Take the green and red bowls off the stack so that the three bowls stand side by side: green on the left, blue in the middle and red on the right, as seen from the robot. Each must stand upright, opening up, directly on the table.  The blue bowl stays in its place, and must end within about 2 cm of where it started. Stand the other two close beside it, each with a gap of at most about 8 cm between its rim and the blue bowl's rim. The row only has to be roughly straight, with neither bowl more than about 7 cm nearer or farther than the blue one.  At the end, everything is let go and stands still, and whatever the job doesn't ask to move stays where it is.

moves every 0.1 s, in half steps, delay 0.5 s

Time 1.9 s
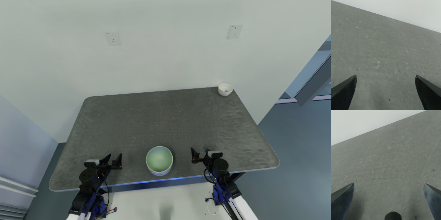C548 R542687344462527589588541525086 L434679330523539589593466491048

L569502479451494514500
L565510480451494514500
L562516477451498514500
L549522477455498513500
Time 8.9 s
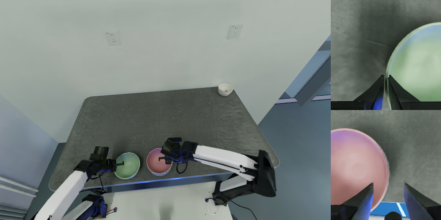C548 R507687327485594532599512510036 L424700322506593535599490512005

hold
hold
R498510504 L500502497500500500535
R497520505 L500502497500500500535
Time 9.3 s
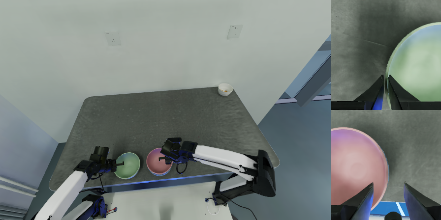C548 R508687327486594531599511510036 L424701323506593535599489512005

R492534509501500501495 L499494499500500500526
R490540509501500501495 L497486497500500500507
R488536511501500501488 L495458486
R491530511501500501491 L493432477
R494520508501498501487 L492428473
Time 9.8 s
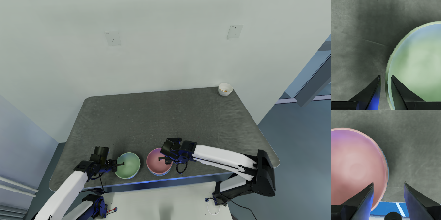C548 R507688327487594531599511509036 L424701322507593535599488512032

R496512504501498501491 L492438470
R496506504501498501480 L494466478
R497504503500500500484 L496488490
R499504501500500500495 L497500497
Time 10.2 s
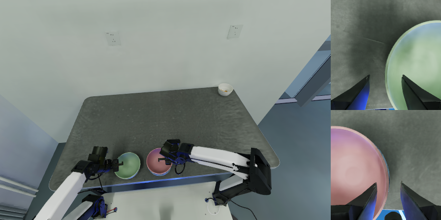C548 R506695329487594532599511509022 L424692320507593536598487512039

R499502501500500500495
R500494500500500500495
R500486500
R500462500
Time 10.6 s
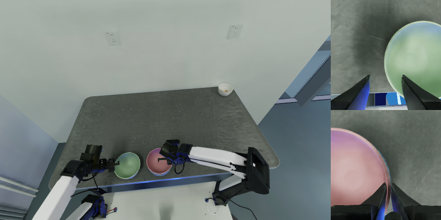C548 R506696330487594532599511509005 L423686317507593535599488512039

R499442501
R500428500
R504426499
R511446498
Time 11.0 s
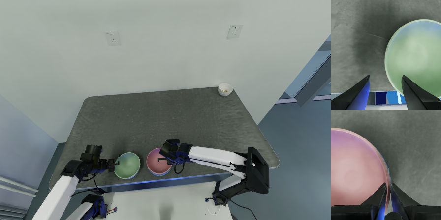C548 R506696330487594532599510509005 L423687317507593535599488512039

R517466498
R511486498
R503492500
R497496500
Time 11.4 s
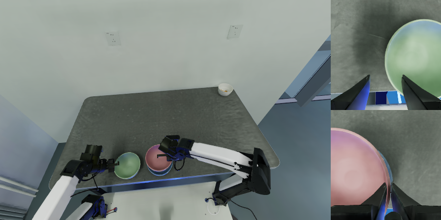C548 R506684330487594532599511509005 L423686317507593535599488512039

R497496500
R497496500
R497496500
R497496500
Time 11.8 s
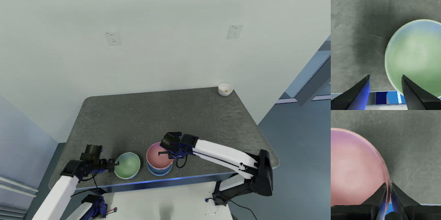C548 R508680330488594532599510509005 L423686317507593535599488512039

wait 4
R514496501
R530494503
R572496508
R604500509
R627508507
R630516508497496497495
R624538507497494497495
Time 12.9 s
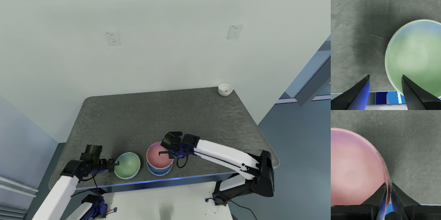C548 R509678331485593533599512509005 L423686317507593535599488512039

R614552505497492497495
R583566503499492499495
R558570505500490500495
R525566504500492503495
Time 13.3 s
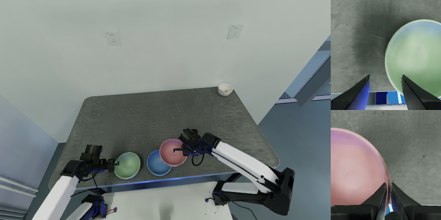C548 R532678333486593533599513506005 L423686317507593535599488512039

R508560503501494504495
R497548503501496504495
R496540504
R496526504
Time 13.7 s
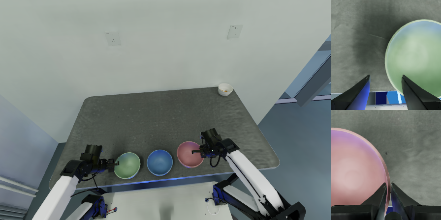C548 R551690334488594531599511506005 L423686317507593535599488512039

R496520501
R496510501
R496506498
R496502498
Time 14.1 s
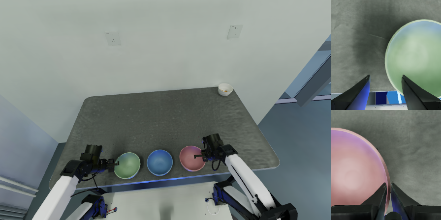C548 R552699334487594531599511509005 L423686317507593535599488512039

R497504497
R497504497
R496504498
hold
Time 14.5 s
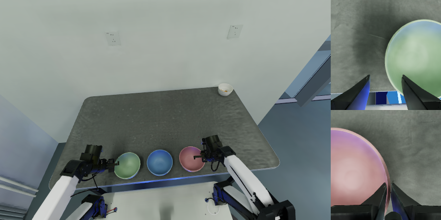C548 R552701335487594532599511509005 L423686317507593535599488512039

hold
hold
hold
R500500500500500500535
R500500500500500500535
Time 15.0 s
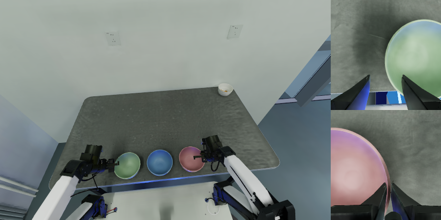C548 R552702335486594531599512509005 L423686317507593535599488512039

R502492496500500500526
R503486495500500500507
R508460485
R513436475
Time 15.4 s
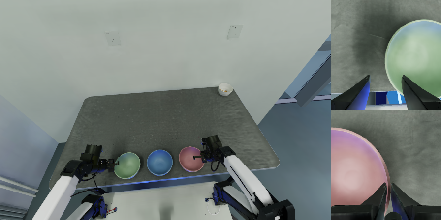C548 R551702335485594531599512509013 L423686317507593535599488512039

R513432470
R513442467
R508468476
R505488488
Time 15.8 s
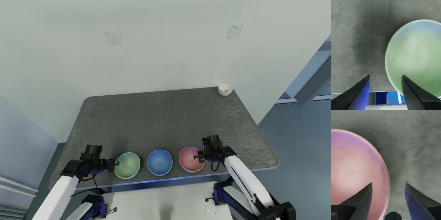C548 R552697334485593532599513509039 L423686317507593535599488512039

R503500495
R503500497
hold
hold
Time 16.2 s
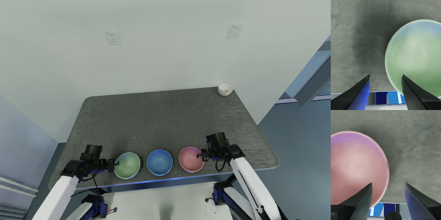C548 R553687330485593532599513509039 L423686317507593535599488512039

hold
hold
hold
hold
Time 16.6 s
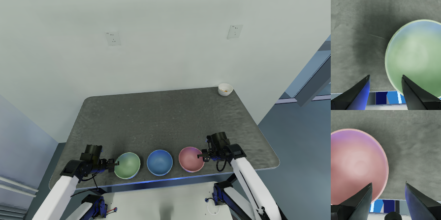C548 R554687330485594531599513509039 L423686317507593535599488512039

hold
hold
hold
hold
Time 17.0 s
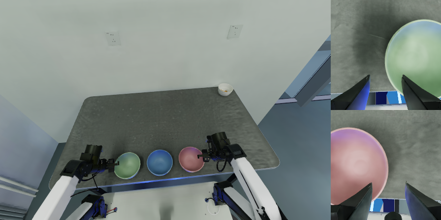C548 R554687330485594531599513509039 L423686317507593535599488512039

hold
hold
hold
hold
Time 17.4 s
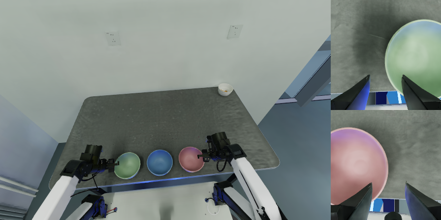C548 R554687330485594531599513509039 L423686317507593535599488512039

hold
hold
hold
hold
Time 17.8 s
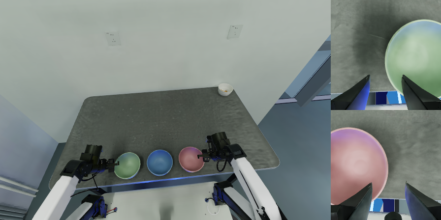C548 R554687330485594531599513509039 L423686317507593535599488512039

done
